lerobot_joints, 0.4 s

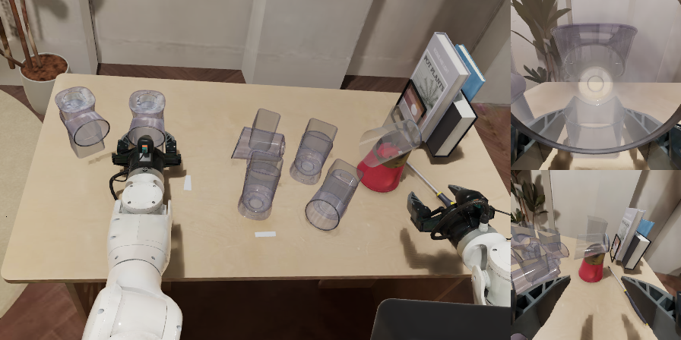R joints -97 -69 98 -114 6 37 15, 521 -264 168, 92 12 -37, 20 -96 18, 85. L joints 54 -75 -76 -31 -22 -13 0, 698 341 44, 97 12 -19, 12 -99 0, 68. Camera -27 188 851, 63 -10 -77, 2 -99 14
{"right_j1.pos": -97.0, "right_j2.pos": -69.4, "right_j3.pos": 97.7, "right_j4.pos": -114.1, "right_j5.pos": 5.9, "right_j6.pos": 36.8, "right_j7.pos": 15.0, "right_grip.pos": 100, "left_j1.pos": 53.6, "left_j2.pos": -75.4, "left_j3.pos": -76.0, "left_j4.pos": -31.2, "left_j5.pos": -22.2, "left_j6.pos": -13.2, "left_j7.pos": 0.3, "left_grip.pos": 81}

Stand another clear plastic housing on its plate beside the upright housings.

{"right_j1.pos": -97.0, "right_j2.pos": -69.4, "right_j3.pos": 97.7, "right_j4.pos": -114.1, "right_j5.pos": 5.9, "right_j6.pos": 36.8, "right_j7.pos": 15.0, "right_grip.pos": 100, "left_j1.pos": 60.9, "left_j2.pos": -71.6, "left_j3.pos": -70.1, "left_j4.pos": -54.5, "left_j5.pos": -13.0, "left_j6.pos": 0.4, "left_j7.pos": 9.3, "left_grip.pos": 32}
